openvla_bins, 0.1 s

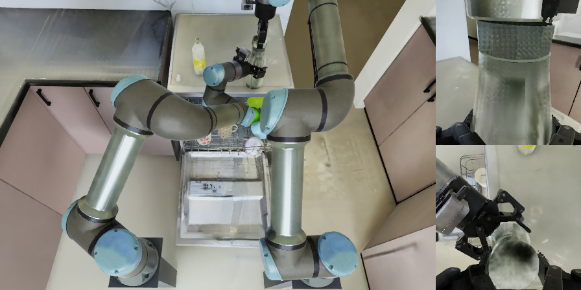R 168 -416 1067, -1 52 86, 9 -85 52, 59. L 177 -357 1177, 65 -34 68, 70 62 -35, 80. Camera 305, 2 -51 -86

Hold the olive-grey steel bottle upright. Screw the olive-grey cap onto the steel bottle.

128 129 130 128 128 128 58 128 128 128 128 128 128 114
